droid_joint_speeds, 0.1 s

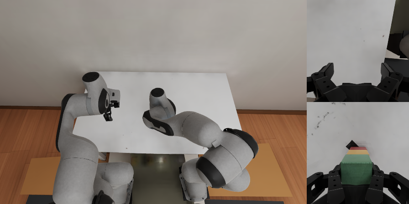R joints 9 -16 24 -149 8 134 119, 355 -22 123, 0 0 -100, -68 73 0, 44. L joints -1 -43 1 -144 -1 102 44, 327 248 300, 0 -3 -100, -100 -2 0, 85. Camera -119 29 1133, 52 -3 -85, -6 -100 0

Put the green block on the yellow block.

[0.01, -0.06, -0.01, -0.04, 0.01, 0.00, -0.01, 0.88, 0.00, 0.00, 0.00, 0.00, 0.00, 0.00, 0.00, 0.00]
